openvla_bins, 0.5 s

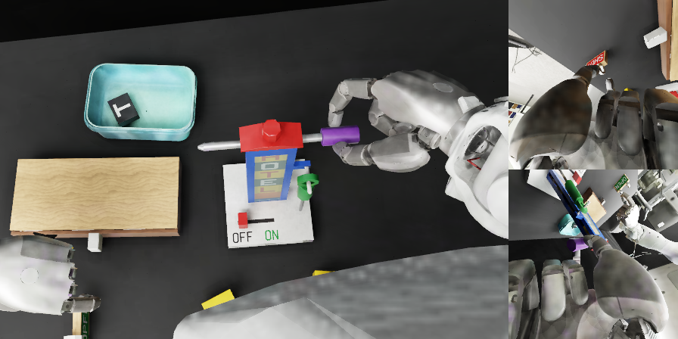R 98 -40 668, -62 27 74, 6 95 -30, 17, tips -42 -83 195, -42 -108 196, -24 -79 96, -4 -83 91, 16 -88 80. L -253 178 772, 6 33 94, 99 -16 -1, 26, tips -44 77 196, -43 110 196, -25 76 99, -5 79 94, 14 82 84. Camera 871, 0 -31 -95

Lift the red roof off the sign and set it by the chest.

152 126 129 128 128 128 25 128 128 128 128 128 128 128 128 128 128 128 128 128 128 128 128 128 128 128 128 128 75 128 128 128 128 128 128 128 128 128 128 128 128 128 128 128
